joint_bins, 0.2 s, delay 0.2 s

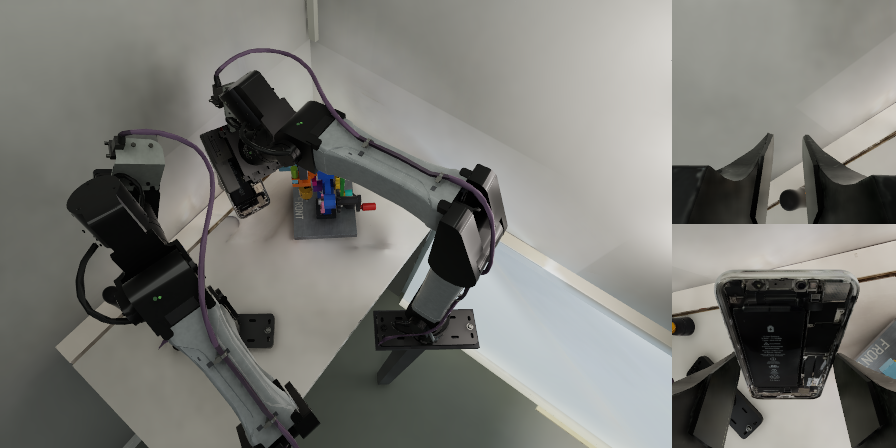R joints 54 92 87 -39 -2 19, 238 153 227, 39 61 -69, 65 -71 -26, 75. L joints 39 23 57 -51 5 34, 130 317 307, 79 53 -30, 34 -79 -51, 23. Camera -192 -8 837, 47 -2 -88, -2 -100 1

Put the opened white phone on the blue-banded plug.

112 121 126 135 95 110 182 128 128 128 128 128 128 69
